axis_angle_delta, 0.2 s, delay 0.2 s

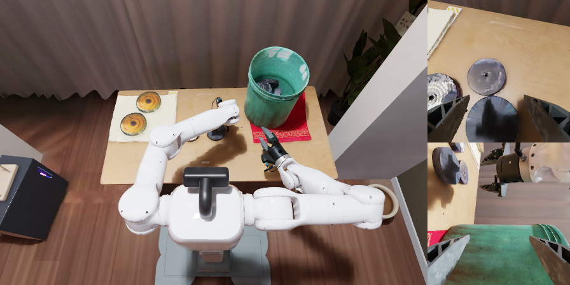R 417 -243 191, 89 46 -7, 7 3 100, 78. L 571 -28 111, 49 24 -84, 33 -94 -7, 68. Camera -191 -34 1238, 47 1 -88, 0 -100 -2

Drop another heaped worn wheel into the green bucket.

right position: 0.0 0.0 0.0; rotation: 0.21 0.95 -0.24 0.1; gripper: 8.0
left position: -0.1 1.3 -2.0; rotation: -0.45 0.28 0.85 6.8; gripper: 6.8
